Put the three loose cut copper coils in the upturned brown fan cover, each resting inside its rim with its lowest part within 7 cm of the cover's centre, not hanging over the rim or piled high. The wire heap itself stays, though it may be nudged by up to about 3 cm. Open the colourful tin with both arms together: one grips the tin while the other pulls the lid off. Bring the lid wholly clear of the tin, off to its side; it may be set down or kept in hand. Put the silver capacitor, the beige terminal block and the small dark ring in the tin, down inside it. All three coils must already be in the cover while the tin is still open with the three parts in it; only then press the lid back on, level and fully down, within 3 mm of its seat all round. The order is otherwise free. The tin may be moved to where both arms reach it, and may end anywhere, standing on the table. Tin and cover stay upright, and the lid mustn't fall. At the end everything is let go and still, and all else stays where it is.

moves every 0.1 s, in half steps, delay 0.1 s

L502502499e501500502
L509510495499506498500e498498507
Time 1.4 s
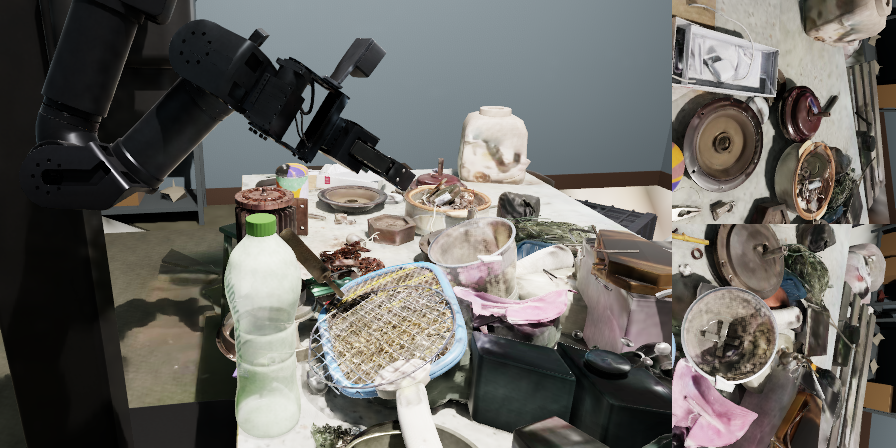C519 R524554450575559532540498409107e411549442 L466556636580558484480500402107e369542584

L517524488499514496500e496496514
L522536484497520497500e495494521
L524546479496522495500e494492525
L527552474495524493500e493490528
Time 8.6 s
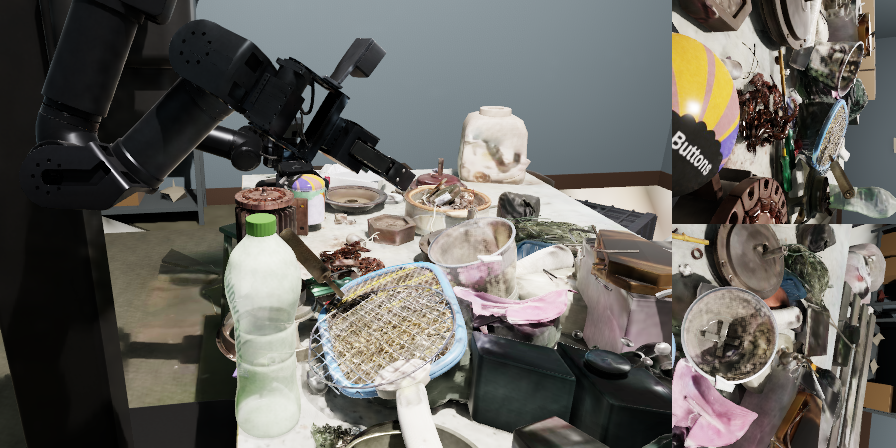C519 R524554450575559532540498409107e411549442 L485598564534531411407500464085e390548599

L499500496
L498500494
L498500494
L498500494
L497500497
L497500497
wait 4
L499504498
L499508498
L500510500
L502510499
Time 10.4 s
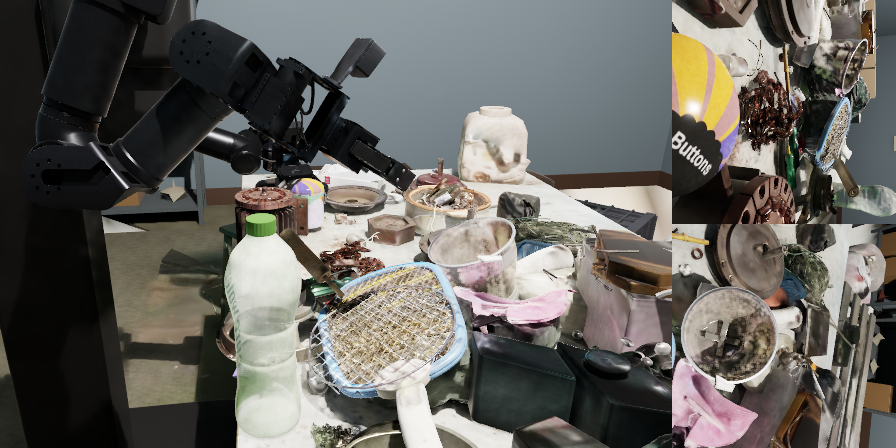C519 R524554450575559532540498409107e411549442 L484600564534531411407500465085e391548598

L504508499
L502508499e505498509
L501508497e505498509
L500508500
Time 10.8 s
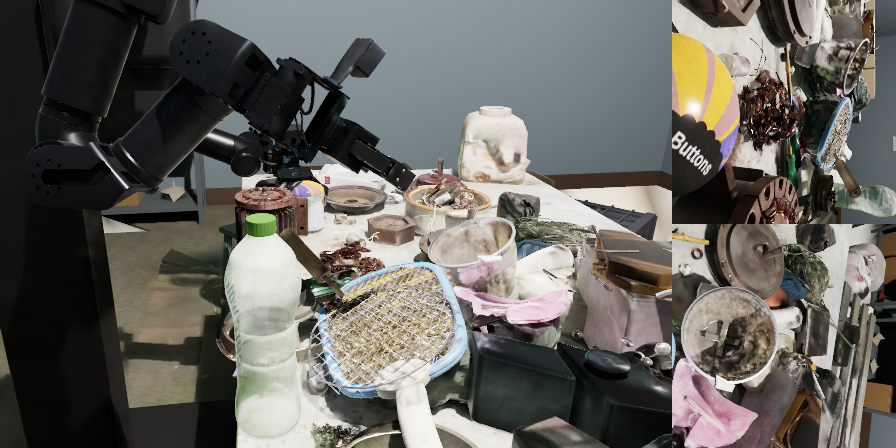C519 R524554450575559532540498409107e411549442 L484602563534530411407500465085e392548599

L502508499
L504506501
L504504501
hold
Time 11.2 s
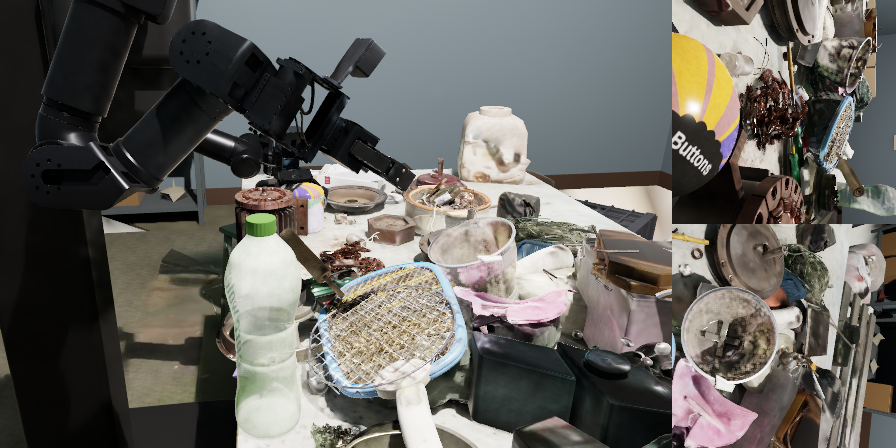C519 R524554450575559532540498409107e411549442 L484603564534530411406500465085e392548599

hold
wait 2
R503500508e503502501
R513502529506496500500e512504504
R525502565512488498500e526508508
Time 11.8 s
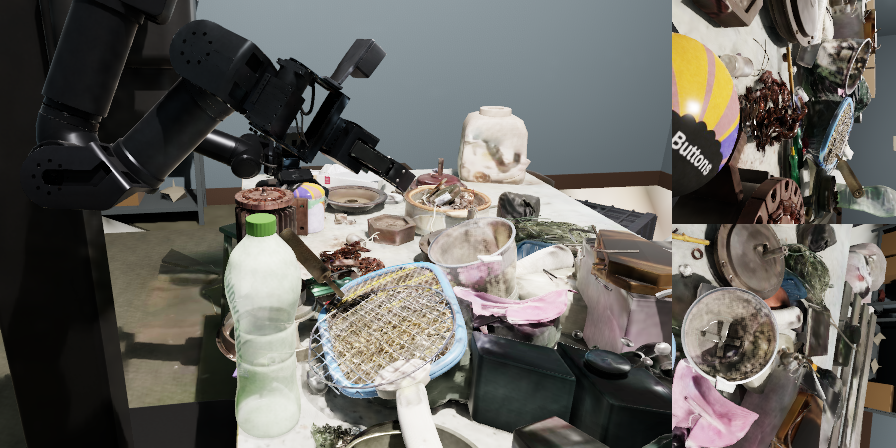C519 R524555452574558533541499409107e412549443 L485603564534530411406501465085e393548599

R534502596514484497500e538512512
R539498628518478498500e553512517
R539492658521472499500e566514519
R534486679521468499500e576512522
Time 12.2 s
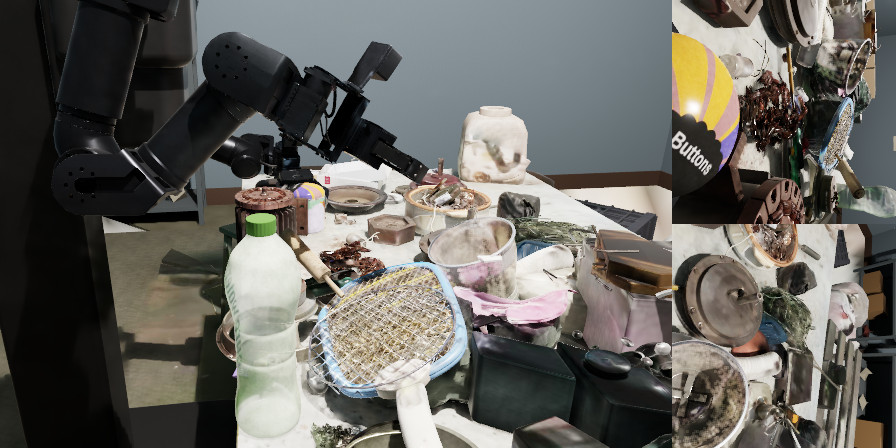C519 R530555473570553549552509415107e420551445 L485603564534530411407501465085e393548599

R521478701519464500500e582508526
R502474714515460501500e588504528
R480472719511456500500e592498531
R458474715504454501500e594492530
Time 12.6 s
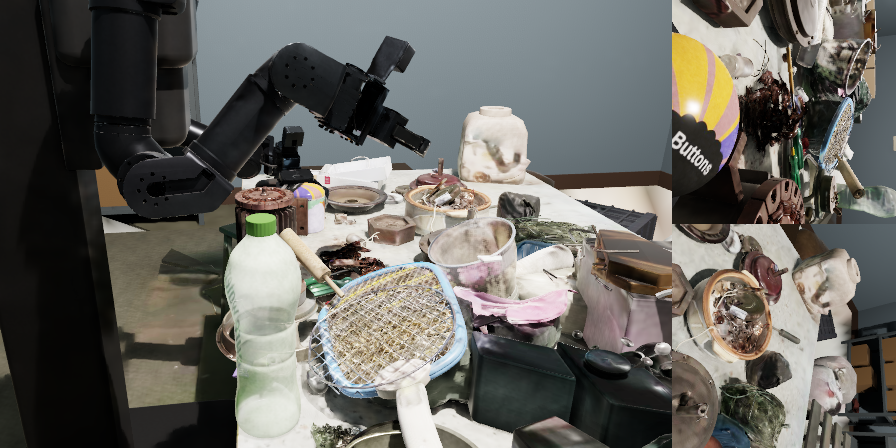C519 R532552514553546571572520433107e436552451 L485603564534530411407501465085e393548599

R433482704498452501500e594484530
R413494686491452499500e594478530
R400510661485454499500e589472530
R393528629478456497500e586466527
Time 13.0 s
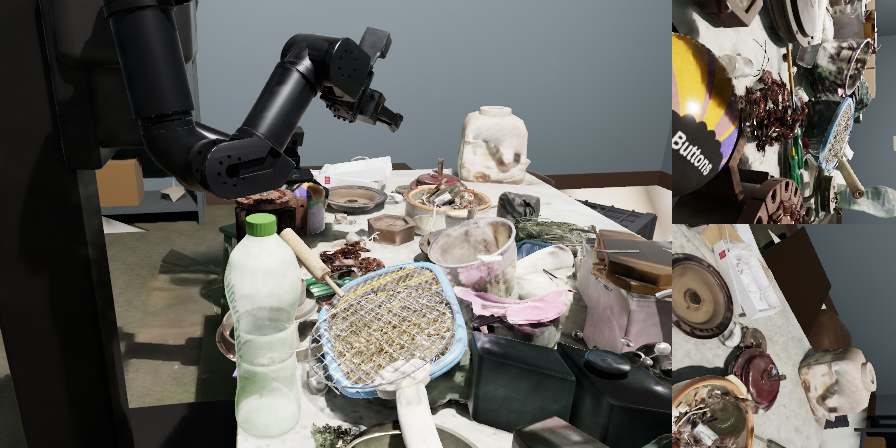C519 R516551554526549583589521460107e454549457 L485603564534530411407501465085e393548599

R394544597473458495500e581462524
R400560565468462492500e576460522
R415570535465468491500e569458520
R431576510464472489500e563458516
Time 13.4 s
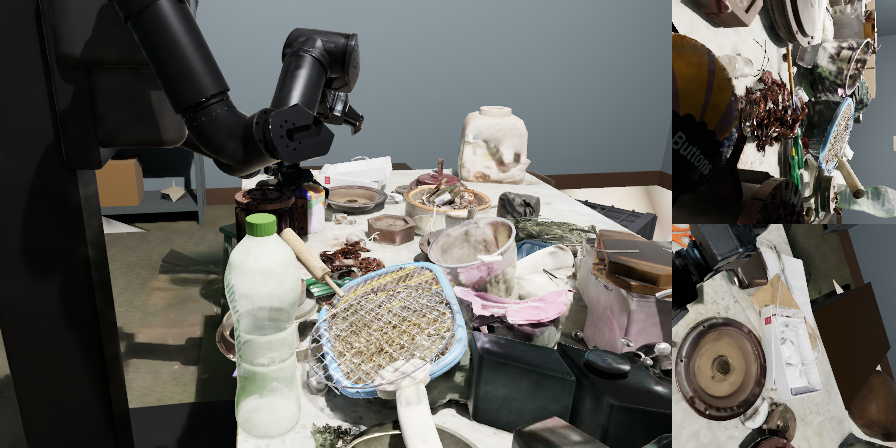C519 R494561573504564577598514483107e469542462 L485603564534530411407501464085e393548599

R449578488464478487500e555458512
R465574474466482487500e546462511
R482564468471486489500e539466507
R493552469475490490500e530472506
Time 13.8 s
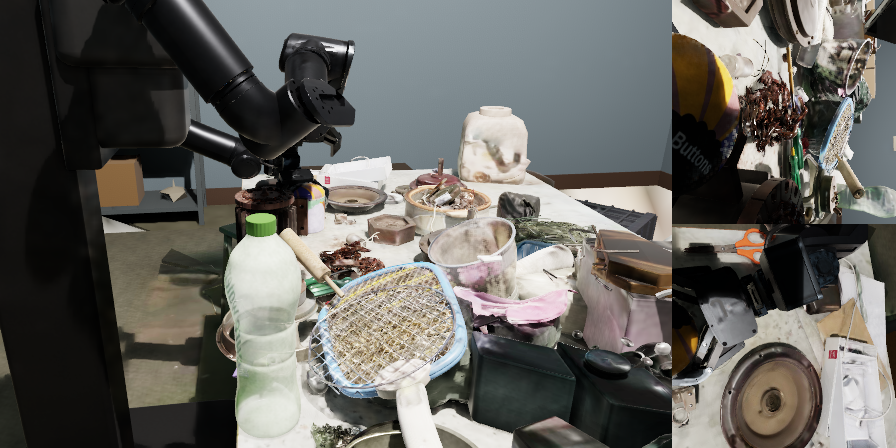C519 R483576571498580559600505496107e479535465 L485603563534530411407501464085e393548599

R501538472482494492500e523478505
R500522483490496495500e513486502
R504510492e506494500
R503502497
